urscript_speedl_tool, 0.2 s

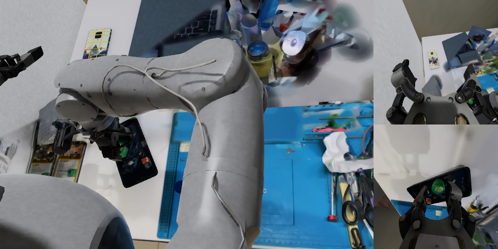R -393 786 355, -14 99 -9, 0 10 100, 45. L -533 547 517, 29 34 90, 96 -3 -29, 121. Camera 820, -25 86 44, 96 27 0

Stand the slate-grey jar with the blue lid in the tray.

speedl(in_tool([0.001, 0.002, -0.009, -0.01, 0.01, 0.02]), a=5) # right
rq_move(157) # right
speedl(in_tool([0.000, 0.000, 0.000, 0.00, 0.00, 0.00]), a=5) # left
rq_move(0) # left
